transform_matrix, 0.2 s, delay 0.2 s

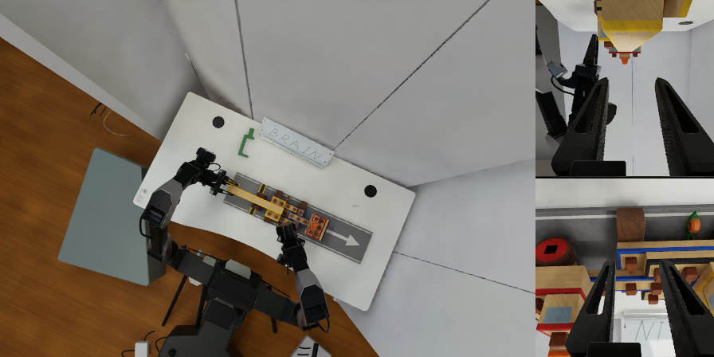R 276 -142 99, 24 1 -97, 3 100 2, 40. L 354 163 169, 2 -87 -49, 100 1 1, 42. Camera 330 -4 1430, 10 4 -99, 41 -91 0
right matrix: -0.971 0.027 0.237 0.276 0.031 0.999 0.013 -0.142 -0.236 0.020 -0.972 0.099; gripper: 0.040
left matrix: 0.004 1.000 0.016 0.354 0.494 0.012 -0.869 0.163 -0.869 0.011 -0.494 0.169; gripper: 0.042

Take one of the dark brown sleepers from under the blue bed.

right matrix: -0.966 -0.003 0.257 0.280 -0.001 1.000 0.007 -0.145 -0.257 0.007 -0.966 0.082; gripper: 0.039
left matrix: -0.008 1.000 0.008 0.352 0.491 0.011 -0.871 0.162 -0.871 -0.003 -0.491 0.167
